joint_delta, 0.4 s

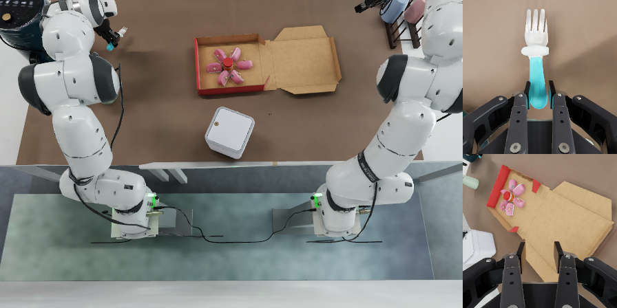R joints -9 24 -17 -77 47 78 -57, 624 -450 267, -6 71 -70, 51 -58 -63, 39. L joints -11 26 19 -101 -12 125 47, 649 517 57, 1 -1 -100, -52 -86 0, 27. Camera -156 16 1131, 27 0 -96, -1 -100 0

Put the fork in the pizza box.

R500500500500500500500501 L428408506456547455371473
